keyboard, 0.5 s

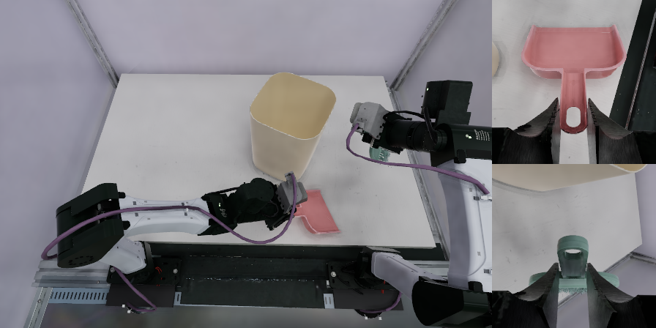R 302 552 401, -41 66 62, 30 -55 78, 24. L 117 723 265, 85 45 25, 29 -1 -96, 26. Camera 835, -1 87 50, 100 1 0

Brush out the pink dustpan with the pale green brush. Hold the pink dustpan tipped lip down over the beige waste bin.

R> d14 f50 s24 k10 q7 l16 x24 L> a18 f38 s6 x26
